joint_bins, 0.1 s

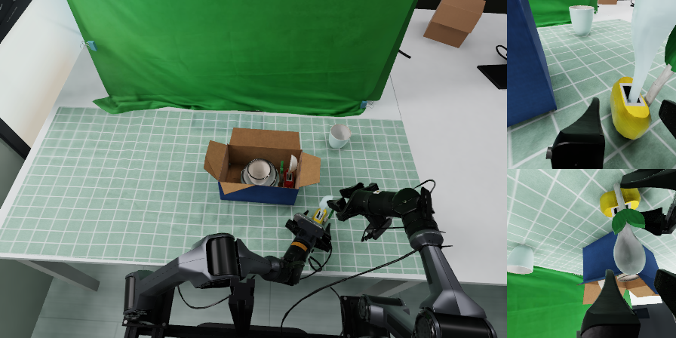R joints -3 68 -45 40 51 113, 267 -204 170, 43 47 -77, -69 72 5, 47. L joints -78 131 -70 -64 -52 31, 259 -171 29, 81 -47 -35, -50 -87 0, 69. Camera -121 29 938, 52 1 -85, 6 -100 3

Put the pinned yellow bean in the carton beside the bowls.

128 128 128 128 128 128 122 124 123 134 124 126 129 179
